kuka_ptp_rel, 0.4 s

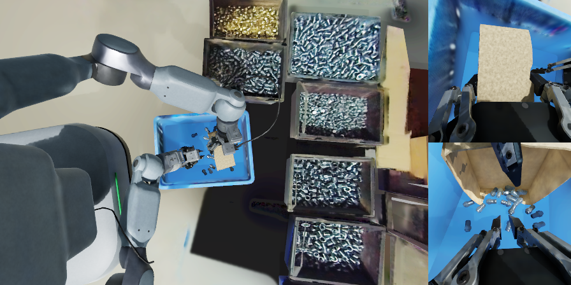R joints -45 84 -54 73 66 -2 61, 354 98 42, 60 7 -79, 13 -99 1, 19. L joints 28 -64 23 -58 8 19 69, 435 89 87, -16 -44 -88, -98 -7 21, 79. Camera 400 56 1058, 2 8 -100, 98 -18 0

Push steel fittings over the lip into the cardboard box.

R: PTP_REL {A1 -1.65, A2 -1.45, A3 0.41, A4 6.39, A5 0.98, A6 -1.48, A7 5.61}
R: GRIP(13.7)
L: PTP_REL {A1 -0.01, A2 0.09, A3 -0.02, A4 -0.21, A5 -0.02, A6 0.13, A7 0.07}
L: GRIP(75.8)
